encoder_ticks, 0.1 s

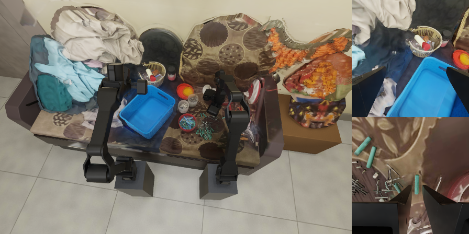R joints 2 121 89 -58 0 -62, 393 -217 28, -1 0 -100, 90 -44 -1, 15. L joints -1 71 73 -44 0 1, 354 226 281, 75 0 -66, -2 -100 -2, 86. Camera -174 -15 966, 47 3 -88, 4 -100 -1
2072,3428,3060,1385,2051,1345,15,2036,2851,2881,1547,2044,2058,86

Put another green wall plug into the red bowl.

2073,3433,3038,1417,2051,1343,17,2036,2851,2881,1547,2044,2058,86
